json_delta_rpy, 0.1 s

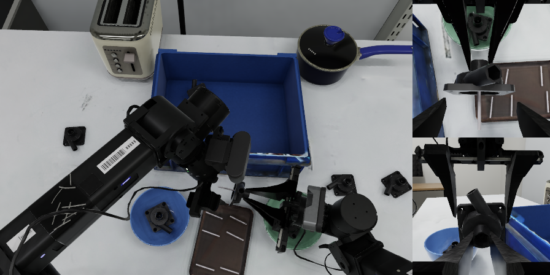R 225 -48 154, 26 96 7, 97 -26 -1, 17. L 237 1 172, -13 -47 -87, -97 25 1, 64. Camera 41 32 776, 44 1 -90, 3 -100 0

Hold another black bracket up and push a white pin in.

{"right": {"grip": 0.00}, "left": {"position": {"x": 0.7, "y": 0.8, "z": -1.2}, "rotation": {"roll": -3.9, "pitch": 1.0, "yaw": -0.1}, "grip": 0.82}}
